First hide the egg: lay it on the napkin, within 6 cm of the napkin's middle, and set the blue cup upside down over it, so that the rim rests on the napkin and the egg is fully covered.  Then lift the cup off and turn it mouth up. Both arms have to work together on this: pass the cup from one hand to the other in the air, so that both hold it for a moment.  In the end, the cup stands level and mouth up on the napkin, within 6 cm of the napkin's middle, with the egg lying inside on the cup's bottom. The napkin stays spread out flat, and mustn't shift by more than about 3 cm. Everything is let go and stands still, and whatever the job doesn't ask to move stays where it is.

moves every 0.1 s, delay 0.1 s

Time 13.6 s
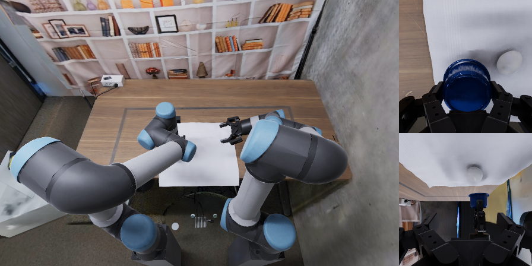C556 R525726403409543499501500400085 L468741391500600500600500501063

L508500498
hold
hold
L512500504
L523500507
L534501511
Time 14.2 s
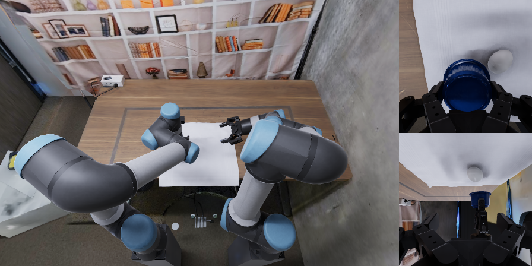C556 R525726403410543499501500400085 L473741391500600500600500501063

L538502512
L537510513
L534517512
L521526507
L510530503
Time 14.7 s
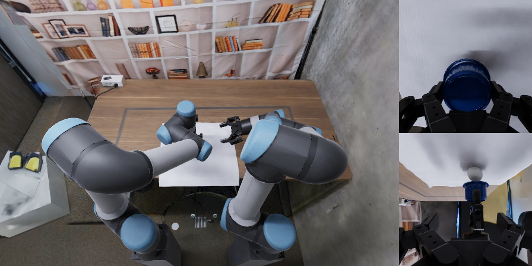C556 R525726403410543499501500400085 L488745397500600500600500501063

L502529500
L501525500
L500519499
L500515499
L499508499500499500517
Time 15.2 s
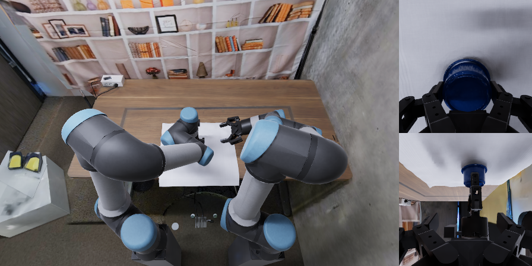C556 R525726403410543499501500400085 L490756398500600500600500501063

L500504499500499500517
L499502498500500500517
L499502499500501500513
L499502499
hold
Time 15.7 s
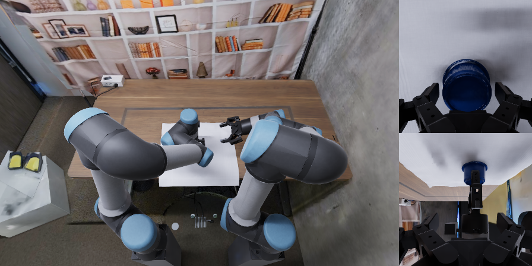C556 R525726403410543499501500400085 L490758397500600501600500501080

hold
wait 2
L500500500500500500460
L500500500500499500460
L500500500500500500460
L500500500500500500460
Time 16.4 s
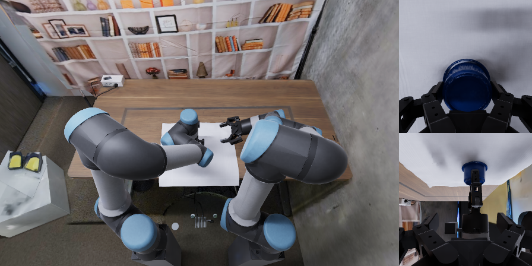C556 R525726403410543499501500400085 L490758397500600500600500501064

L500491500500500500460
L500481500500500500460
L501467500500500500460
L502459501500500499490
L511457505500500487490
